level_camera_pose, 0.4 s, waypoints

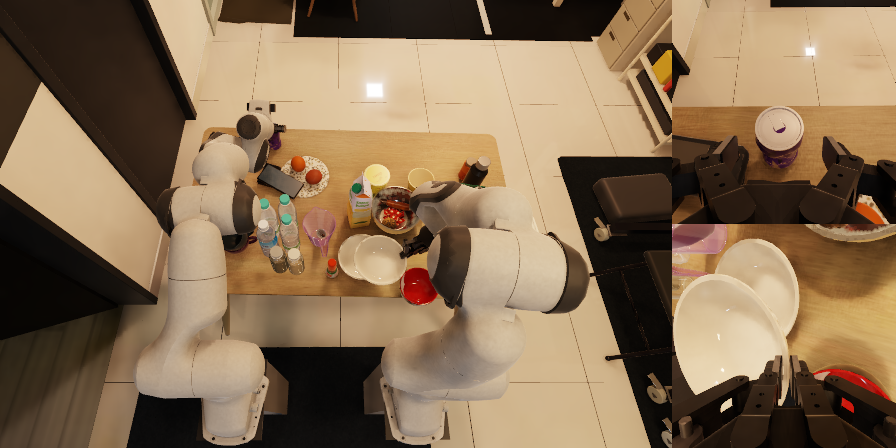R 238 1105 461, -47 88 -10, 86 48 18, 7. L -225 1108 956, 2 76 65, 100 0 -4, 72. Camera 1257, 2 89 45, 100 -2 0
R559776365453588490586548518007 L444777489502576565600500496072

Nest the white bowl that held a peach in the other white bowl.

R553776366454588487585548523000
